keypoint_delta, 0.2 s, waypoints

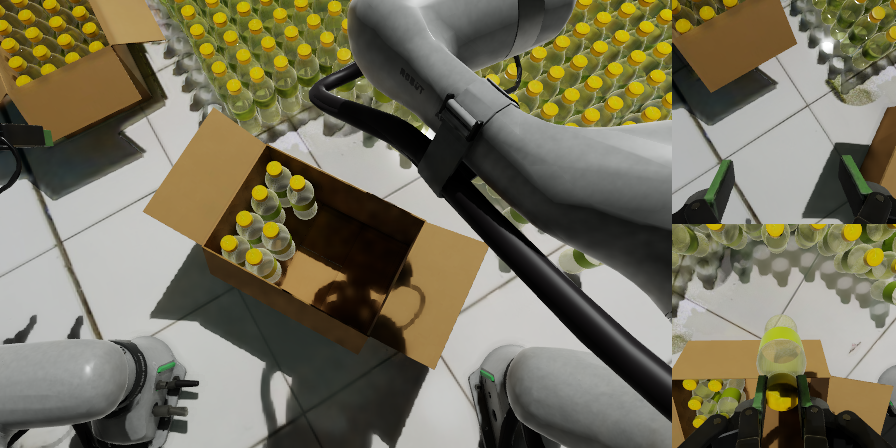R 99 549 358, 2 100 1, 89 -1 -45, 30. L -486 555 297, 3 90 44, 100 -4 1, 90. Camera 925, -3 96 28, 100 3 0

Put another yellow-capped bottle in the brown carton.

R417483463523499482469500508
